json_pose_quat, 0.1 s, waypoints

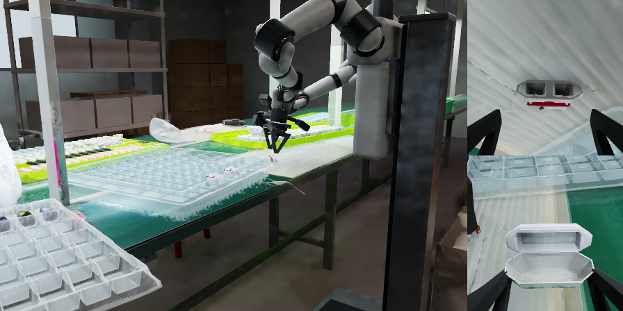R 418 12 75, 0 88 -47, 100 1 0, 63. L 289 119 45, 11 12 -99, -74 67 0, 75. Camera -451 1287 304, 60 -77 -20, -79 -61 -1
{"right": {"position": [0.418, 0.012, 0.075], "rotation": [0.364, -0.604, -0.609, -0.362], "gripper": 0.063}, "left": {"position": [0.289, 0.119, 0.045], "rotation": [0.077, -0.403, 0.911, 0.033], "gripper": 0.075}}

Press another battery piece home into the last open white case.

{"right": {"position": [0.418, 0.013, 0.077], "rotation": [0.359, -0.606, -0.610, -0.363], "gripper": 0.022}, "left": {"position": [0.286, 0.118, 0.038], "rotation": [0.158, -0.391, 0.904, 0.067], "gripper": 0.076}}
